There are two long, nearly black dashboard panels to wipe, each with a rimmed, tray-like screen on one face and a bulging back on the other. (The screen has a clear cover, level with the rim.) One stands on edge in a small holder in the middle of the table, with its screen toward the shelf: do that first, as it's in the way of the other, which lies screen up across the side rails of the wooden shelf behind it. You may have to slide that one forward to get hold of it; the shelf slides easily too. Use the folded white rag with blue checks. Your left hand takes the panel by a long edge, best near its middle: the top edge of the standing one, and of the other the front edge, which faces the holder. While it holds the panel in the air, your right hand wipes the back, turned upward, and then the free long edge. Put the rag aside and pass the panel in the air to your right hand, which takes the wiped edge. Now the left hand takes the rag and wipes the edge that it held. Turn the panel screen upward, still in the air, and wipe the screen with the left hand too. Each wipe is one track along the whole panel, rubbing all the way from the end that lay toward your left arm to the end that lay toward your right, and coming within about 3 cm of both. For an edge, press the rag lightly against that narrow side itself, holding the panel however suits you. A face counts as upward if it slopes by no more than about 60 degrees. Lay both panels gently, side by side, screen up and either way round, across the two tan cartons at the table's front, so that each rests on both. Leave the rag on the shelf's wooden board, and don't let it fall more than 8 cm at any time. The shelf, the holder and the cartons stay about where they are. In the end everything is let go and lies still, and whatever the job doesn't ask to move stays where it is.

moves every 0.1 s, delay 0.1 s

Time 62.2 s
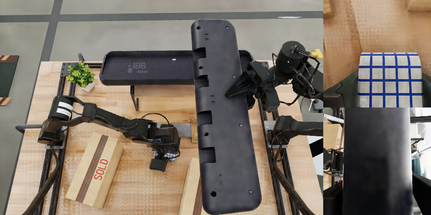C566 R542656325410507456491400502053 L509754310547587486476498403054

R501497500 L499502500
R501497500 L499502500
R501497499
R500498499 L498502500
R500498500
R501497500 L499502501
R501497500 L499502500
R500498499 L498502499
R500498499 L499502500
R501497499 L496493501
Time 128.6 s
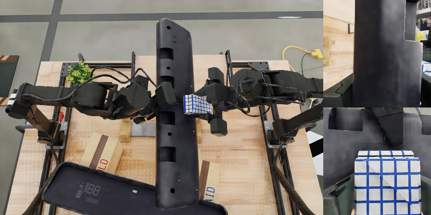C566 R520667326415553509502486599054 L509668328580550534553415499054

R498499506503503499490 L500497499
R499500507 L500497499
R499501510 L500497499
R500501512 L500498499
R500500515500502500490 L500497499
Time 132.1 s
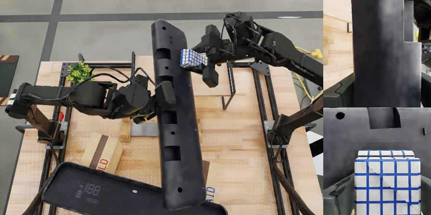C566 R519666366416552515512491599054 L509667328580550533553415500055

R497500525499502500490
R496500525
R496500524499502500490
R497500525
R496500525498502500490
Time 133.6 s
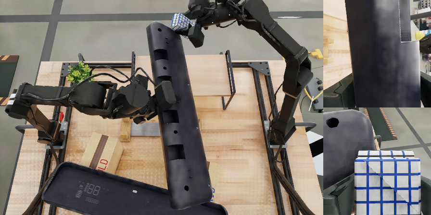C566 R513667402417553519521496598054 L509667328580550533553415500056

R498503503
R499502501
hold
hold
hold
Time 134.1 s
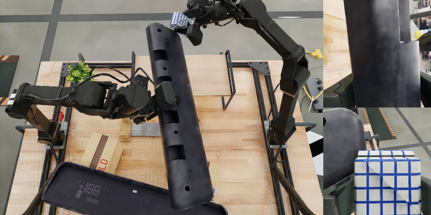C566 R512668404418553520521497598054 L509667327580550533553415500056

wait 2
R499501501
R498502502
R497502506
R497504510
R502505508499499500490
R507504505499497500490
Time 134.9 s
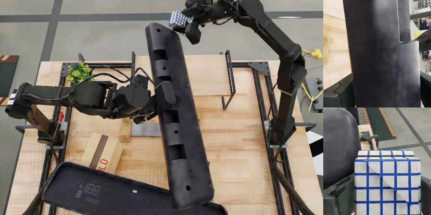C566 R511670407418553519521497598054 L509667327580549533552415500057

R518510493498492500490
R528517483497490499490
R534526471495487499490
R536529463495486499490
R528526452496490499490
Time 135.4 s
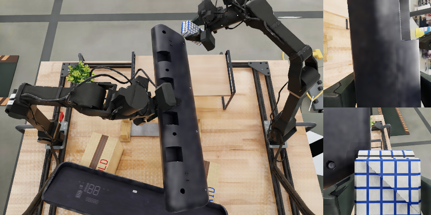C566 R524679401417555505508503600054 L509667325581550530552415499056

R519520442497493500490 L500499505
R500500500500500500490 L500500500500500500490
R500500500500500500490 L500500500500500500490
R503498494 L500501500500500500485
R503506488 L500500493499502500486
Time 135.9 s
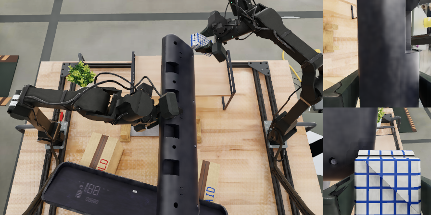C566 R530684392418557501503504600054 L510673319580555523557418498055

R498498498 L500501500500500500485
R499498499 L500499503
R499498498 L500500502
R499498498 L500499502
R499499498
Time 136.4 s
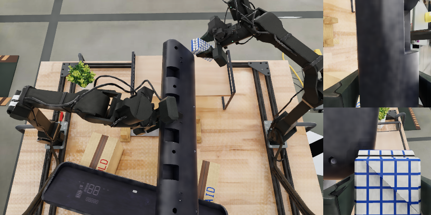C566 R531686390418557499503505600054 L510673317581556521557418498055

R502499498
R504499500
R509499502
R513499504
R519504503
R522508503
R521510500 L500500498
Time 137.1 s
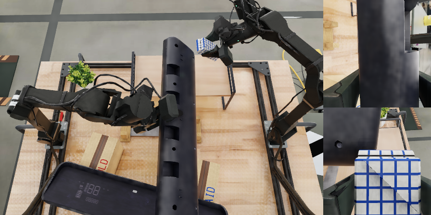C566 R537687391418557498501506600054 L510672319580555523557418498055

R520511498
R515508498
R510505498
R504502499
hold
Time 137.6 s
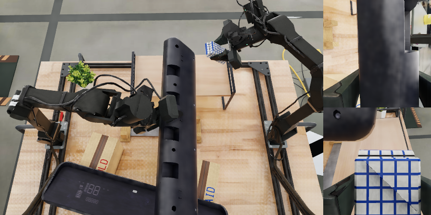C566 R544691391418557498501506600054 L510672318581555522557418498055

hold
R501498500
R501498500
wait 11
R498500492500501500490 L500499501
R496500483500502501490 L499498503
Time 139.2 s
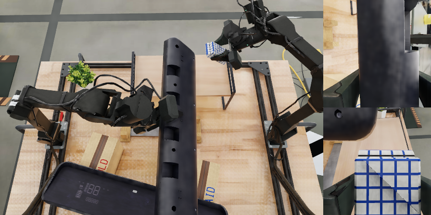C566 R544691390417556498501505600054 L510672318581555522557418498055

R493500465500504502490 L499495506501499498490
R490500451500505502490 L499493508501499497490
R490502440499505501490 L498491510501498497490
R491501434499504501490 L497490512501498497490
R494501431 L497490512501499496490
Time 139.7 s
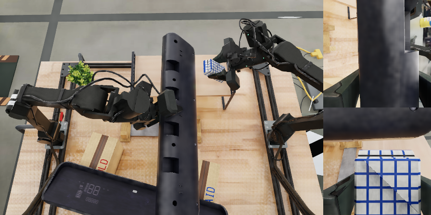C566 R540690364416554504508505600054 L510670322582552525554416498055

R495501432 L498490512501499496490
R496501432 L498490512501498496490
R495502432 L498490512501498497490
R495501432499502500490 L498490511502499497490
R496500432499503500490 L498490511501499496490
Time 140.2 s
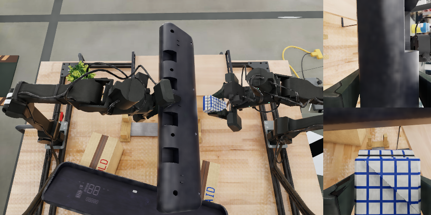C566 R538691332416554505508504600054 L509665328584547527549413498055

R496499432497506500490 L498493508501499497490
R495498432494509500490 L498494506
R495498432492512500490 L499497504
R495497433492514500490 L499498502
R496497432491514501490
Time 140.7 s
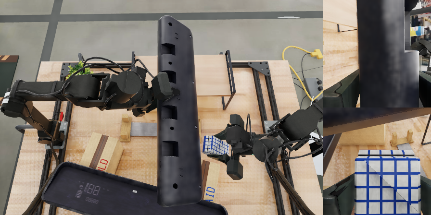C566 R536690297417554512521511597054 L509663331585544529547412497055

R496497433491515500490
R494496440492512500490
R492495447494510500490
R490494463496507500490
R489493476498504500490
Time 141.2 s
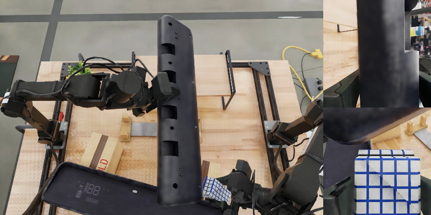C566 R533688267420556522541523589054 L508663331585544529547412497055

R491494488
R493496494
R497498498
hold
hold
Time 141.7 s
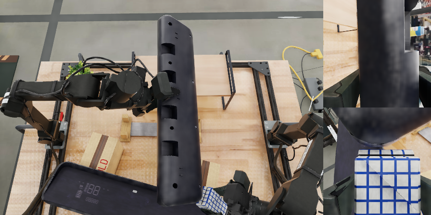C566 R530686262421556523543524587054 L508662331585544529547412497055

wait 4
R495498497500500501490
R490497493
R490496495
R493496498
R497498500
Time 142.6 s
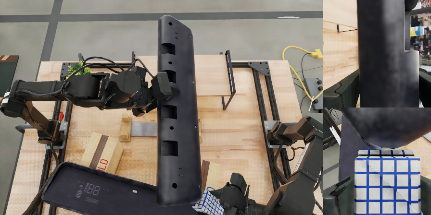C566 R527685260420556523542524587054 L508662331585544529546411497055

R499498500
hold
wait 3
R498502501501500501490
R496505501503499501490
R498505503506495500490
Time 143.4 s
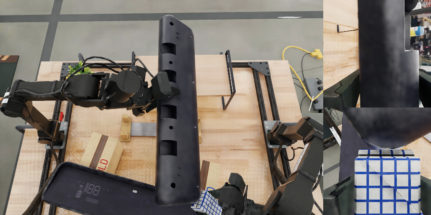C566 R526685260420555524542523588054 L508662331585544529546411497055

R501502505507491500490
R503502507508489500490
R502501510507490500490
R502501512508489499490
R502501514508488499490
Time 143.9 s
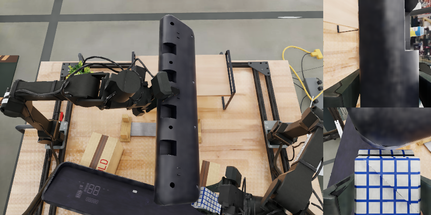C566 R526686264417553517528512595054 L508662331585544529546411497055

R502501516507489500490
R502501516505492500490
R501501516504494500490
R501501515504494500490
R500500516502497500490
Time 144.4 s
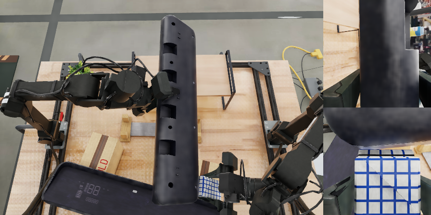C566 R527686272415552510513502599054 L508662331585544529546411497055

R500500517
R501500517
R501500517
R500500517499501500490
R500500517
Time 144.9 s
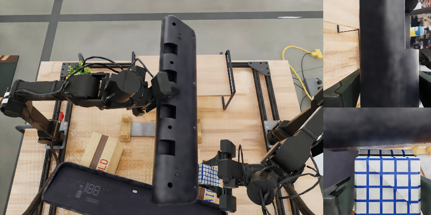C566 R527686280415552509511501599054 L508662331585544529546411497055

R500499517
R501500517
R501500517500501500490
R500500517
R500501517
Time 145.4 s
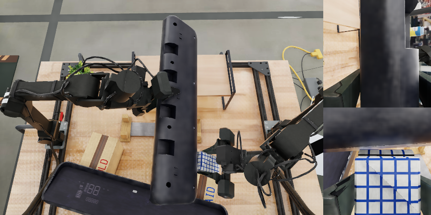C566 R527686289415552510513503599054 L508662331585544529546411497055

R500501517499501500490
R501500517
R501499517
R501500517
R501500517499501500490
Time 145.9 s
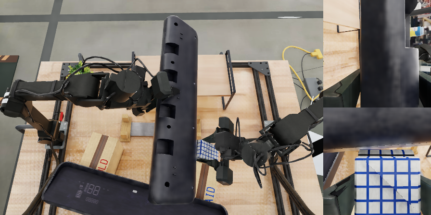C566 R527686298416553510515504599054 L508662331585544529546411497055

R501500516
R500500516
R500500517
R500500517
R501499518
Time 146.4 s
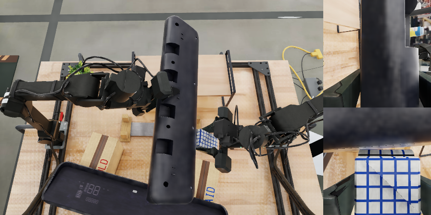C566 R527686306416553510515505599054 L508662331585544529546411497055

R501499518
R500500517
R500499517
R500499518
R500498518
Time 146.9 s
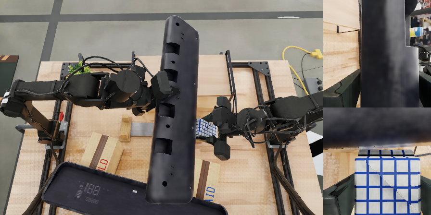C566 R527686315416554510515505599054 L508662331585543529546411497055

R500499518
R500499518
R500498517
R500498515
R500497513
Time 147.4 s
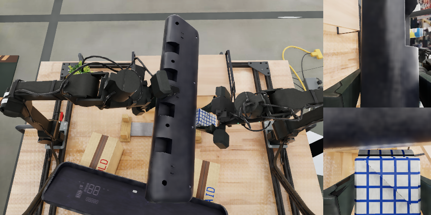C566 R527687323417554509514505599054 L508662332585543530546411497055

R500498511
R500498508
R500498505
R500498503
R499498502
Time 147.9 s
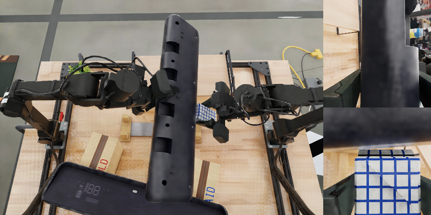C566 R528687327417555509514505599054 L508662332585543530546411497055

R499498501
R499498501
R500497501
R500498502
R499497501
R499498501
R501498497500502501490
R503499494500504500490
R502498499500503501490
R501498505
